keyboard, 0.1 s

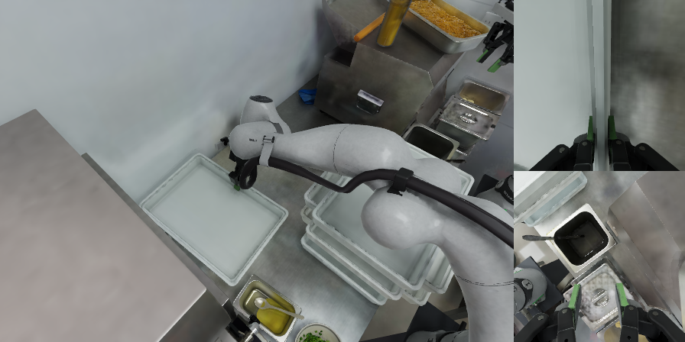R 698 477 738, -25 97 -6, -23 0 97, 45. L -64 833 527, -23 94 -27, 56 35 75, 17. Camera 910, 0 82 58, 100 0 0

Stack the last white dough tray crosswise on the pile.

L> f1 x17
